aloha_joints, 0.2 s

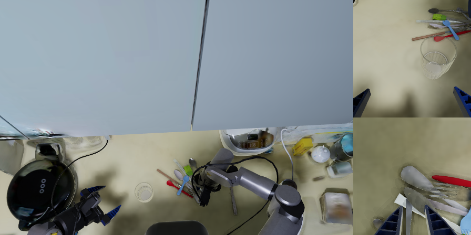R joints -57 -56 62 -97 100 -75 -19, 331 -164 42, -15 17 -97, 37 92 10, 26. L joints 23 36 27 -133 -93 -71 -40, 293 233 183, 52 -63 -58, -77 -64 0, 102. Camera 70 -25 1315, 46 -3 -89, -6 -100 0
[0.393, 0.631, 0.479, -2.322, -1.620, -1.242, -0.703, 1.00, -0.996, -0.971, 1.083, -1.691, 1.743, -1.306, -0.329, 0.26]

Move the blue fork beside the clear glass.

[0.393, 0.631, 0.479, -2.322, -1.620, -1.242, -0.703, 1.00, -1.144, -0.749, 1.187, -1.506, 1.700, -1.331, -0.153, 0.25]
